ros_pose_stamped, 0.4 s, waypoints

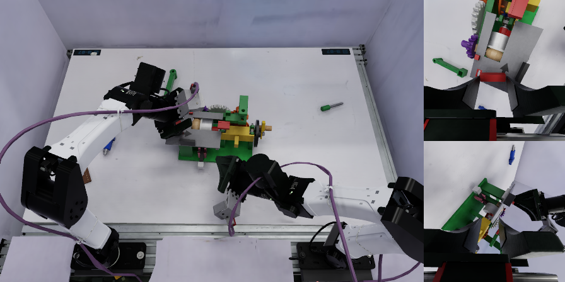R 225 -5 129, 40 76 -50, 11 51 86, 39. L 350 120 153, 29 -55 -78, -95 -24 -18, 61. Camera -155 3 955, 48 2 -88, 0 -100 -2
right_pose: {position: {x: 0.2253, y: -0.0050, z: 0.1286}, orientation: {x: 0.148, y: 0.855, z: 0.474, w: 0.152}}
right_gripper: {position: 0.0392}
left_pose: {position: {x: 0.3496, y: 0.1203, z: 0.1526}, orientation: {x: 0.726, y: -0.604, z: 0.303, w: 0.127}}
left_gripper: {position: 0.0605}

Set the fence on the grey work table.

right_pose: {position: {x: 0.2253, y: -0.0050, z: 0.1286}, orientation: {x: 0.148, y: 0.855, z: 0.474, w: 0.153}}
right_gripper: {position: 0.0396}
left_pose: {position: {x: 0.3510, y: 0.1188, z: 0.1526}, orientation: {x: 0.724, y: -0.605, z: 0.308, w: 0.126}}
left_gripper: {position: 0.0156}
